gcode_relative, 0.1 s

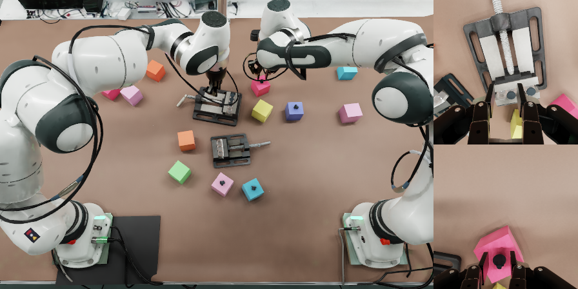R 589 -157 87, -2 0 -100, 2 -100 0, 31. L 484 36 143, 0 0 -100, 91 -41 0, 31. Camera -85 24 1035, 36 1 -93, 0 -100 -1

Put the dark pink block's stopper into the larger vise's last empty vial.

T1 G91 G1 X-0.4 Y0.1 Z-1.4 A0.0 B0.0 C0.0 S31.3
T2 G91 G1 X0.0 Y0.0 Z0.0 A0.0 B0.0 C0.0 S30.5
